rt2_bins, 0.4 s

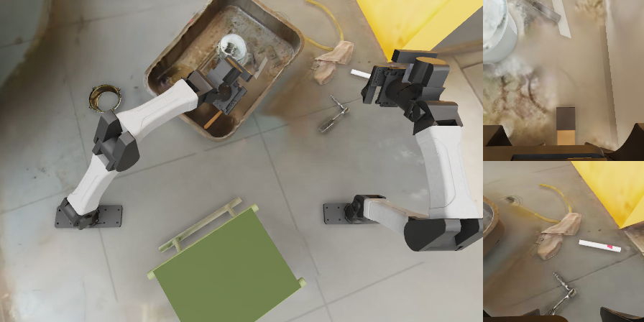R 331 -434 228, 74 -2 -68, -2 -100 0, 73. L 369 3 61, 38 -36 -85, -69 -72 -1, 48. Camera -44 12 943, 24 -7 -97, -1 -100 7

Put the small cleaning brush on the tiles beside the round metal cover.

0 128 128 128 128 128 128 4 129 127 120 128 128 128 89
